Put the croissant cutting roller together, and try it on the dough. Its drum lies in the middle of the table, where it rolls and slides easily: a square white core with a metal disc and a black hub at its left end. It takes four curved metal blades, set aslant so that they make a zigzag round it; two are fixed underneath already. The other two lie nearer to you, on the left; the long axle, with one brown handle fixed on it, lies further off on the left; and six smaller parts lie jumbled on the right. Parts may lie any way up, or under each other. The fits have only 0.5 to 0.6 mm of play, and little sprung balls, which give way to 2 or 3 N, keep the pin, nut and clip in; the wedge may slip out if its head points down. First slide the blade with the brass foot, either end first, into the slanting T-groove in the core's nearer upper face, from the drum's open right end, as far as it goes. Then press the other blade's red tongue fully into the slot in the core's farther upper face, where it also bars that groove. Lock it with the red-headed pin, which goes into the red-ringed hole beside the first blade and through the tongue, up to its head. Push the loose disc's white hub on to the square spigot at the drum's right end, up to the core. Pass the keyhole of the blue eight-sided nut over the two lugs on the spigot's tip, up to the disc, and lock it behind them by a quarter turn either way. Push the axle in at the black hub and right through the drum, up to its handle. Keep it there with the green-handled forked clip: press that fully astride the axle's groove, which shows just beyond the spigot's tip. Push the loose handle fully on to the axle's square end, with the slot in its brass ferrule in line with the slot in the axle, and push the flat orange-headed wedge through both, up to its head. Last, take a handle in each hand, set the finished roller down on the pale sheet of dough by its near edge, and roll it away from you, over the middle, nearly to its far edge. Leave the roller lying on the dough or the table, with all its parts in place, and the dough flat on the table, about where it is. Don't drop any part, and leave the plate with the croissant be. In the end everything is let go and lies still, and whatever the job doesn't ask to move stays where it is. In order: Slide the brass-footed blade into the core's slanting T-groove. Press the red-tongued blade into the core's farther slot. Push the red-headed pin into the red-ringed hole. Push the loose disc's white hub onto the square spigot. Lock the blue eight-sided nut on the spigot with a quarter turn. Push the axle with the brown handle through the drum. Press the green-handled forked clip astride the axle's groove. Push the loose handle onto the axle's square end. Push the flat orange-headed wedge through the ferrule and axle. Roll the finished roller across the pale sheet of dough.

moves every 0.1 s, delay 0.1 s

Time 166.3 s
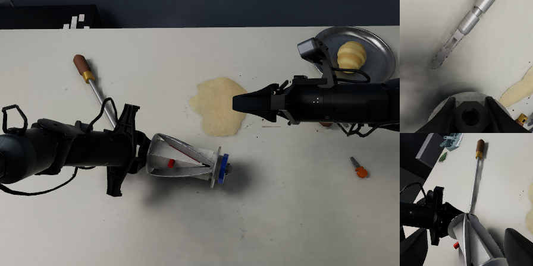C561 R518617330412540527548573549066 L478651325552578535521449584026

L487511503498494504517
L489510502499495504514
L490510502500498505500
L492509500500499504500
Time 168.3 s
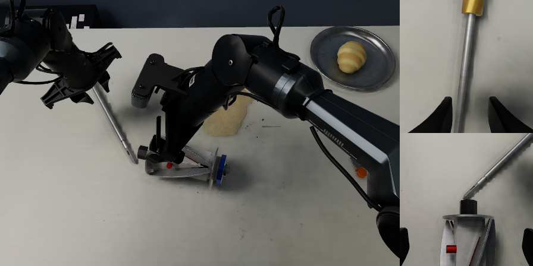C561 R483629322449586506522506597099 L448646356506598521580483558032

R497504506503500498500 L482505523501505521500
R499502507 L491500510500502511500
R499502506 L496496502500500504500
R498502506 L499495501
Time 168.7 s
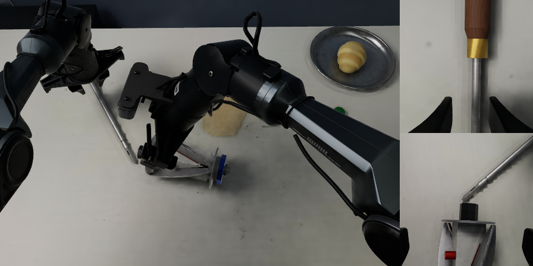C561 R481630321453588508519502598099 L442650363487597521586500551032

R499502505 L500495501
R499501503 L501495501
L501496500
L501497500
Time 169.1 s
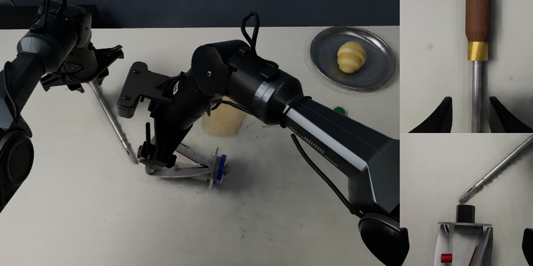C561 R480630322453588509520501598099 L442649364486597522586500552032

hold
hold
hold
hold
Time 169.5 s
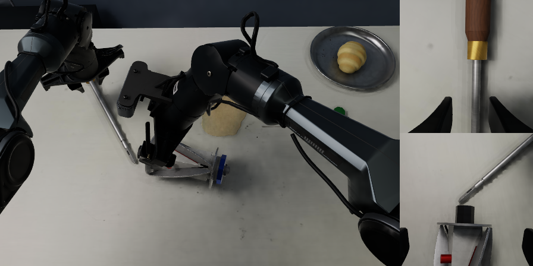C561 R480630323453588509520501598099 L442649364486597521586501552032

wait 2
L502512504
L505524508
L504528509
L501528509
L499521509
